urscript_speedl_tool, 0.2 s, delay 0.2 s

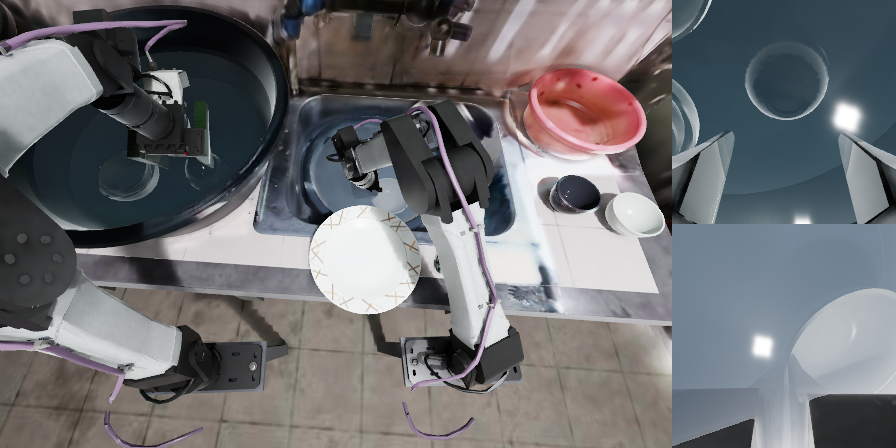R 112 702 390, 28 89 37, 95 -31 2, 2. L -292 457 329, 2 95 32, 100 -2 1, 87. Camera 752, 1 92 39, 100 -2 0

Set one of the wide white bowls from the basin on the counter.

speedl(in_tool([0.032, 0.057, -0.134, -0.01, 0.01, 0.01]), a=5) # right
rq_move(255) # right
speedl(in_tool([0.000, 0.000, 0.000, 0.00, 0.00, 0.00]), a=5) # left
rq_move(0) # left
